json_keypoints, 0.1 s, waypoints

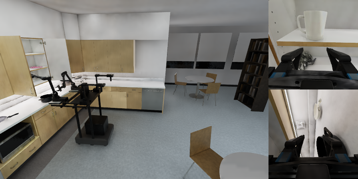R 418 -258 184, 96 12 -26, -26 -3 -97, 59. L 616 277 640, 100 -5 5, -5 -100 4, 75. Camera -1610 2239 1136, 10 -94 -33, -99 -11 0
{"right": {"points": [302.7, -271.8, 214.8, 428.0, -256.6, 222.3, 407.7, -259.0, 145.6]}, "left": {"points": [496.0, 283.2, 633.6, 613.2, 229.6, 641.9, 618.3, 324.4, 638.0]}}

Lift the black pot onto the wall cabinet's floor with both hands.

{"right": {"points": [302.1, -271.2, 213.8, 427.4, -256.3, 222.7, 407.5, -259.3, 144.8]}, "left": {"points": [462.4, 273.2, 622.1, 578.9, 219.2, 636.0, 585.0, 313.7, 622.4]}}
